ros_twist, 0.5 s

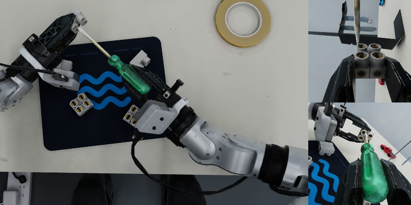R 275 17 119, 69 72 -7, 64 -56 52, 23. L 379 123 98, 71 -70 7, 2 -9 -100, 32. Camera 143 4 728, 14 -4 -99, -1 -100 4

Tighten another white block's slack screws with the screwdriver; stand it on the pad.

right_twist: {linear: {x: 0.001, y: -0.001, z: 0.000}, angular: {x: 0.00, y: -0.01, z: 0.00}}
right_gripper: {position: 0.000}
left_twist: {linear: {x: 0.000, y: 0.000, z: 0.000}, angular: {x: 0.00, y: 0.00, z: 0.00}}
left_gripper: {position: 0.000}
